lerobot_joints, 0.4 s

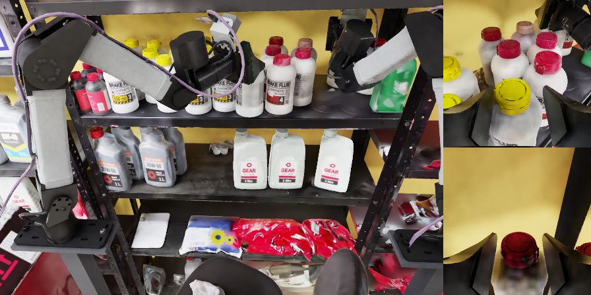R joints 23 117 71 67 40 -14, 553 -289 157, 91 -30 28, -32 -95 0, 57. L joints -50 104 60 52 -9 2, 369 -3 151, 74 -66 14, -66 -75 -1, 60. Camera -411 2 450, 80 9 -59, 8 -100 -4
{"right_j1.pos": 23.1, "right_j2.pos": 117.5, "right_j3.pos": 71.2, "right_j4.pos": 67.2, "right_j5.pos": 39.6, "right_j6.pos": -13.8, "right_grip.pos": 65, "left_j1.pos": -50.3, "left_j2.pos": 103.5, "left_j3.pos": 60.3, "left_j4.pos": 51.8, "left_j5.pos": -8.8, "left_j6.pos": 1.8, "left_grip.pos": 69}

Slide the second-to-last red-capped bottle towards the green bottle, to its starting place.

{"right_j1.pos": 23.2, "right_j2.pos": 117.4, "right_j3.pos": 70.2, "right_j4.pos": 67.1, "right_j5.pos": 39.1, "right_j6.pos": -13.7, "right_grip.pos": 65, "left_j1.pos": -50.3, "left_j2.pos": 103.5, "left_j3.pos": 60.3, "left_j4.pos": 51.8, "left_j5.pos": -8.8, "left_j6.pos": 1.8, "left_grip.pos": 69}
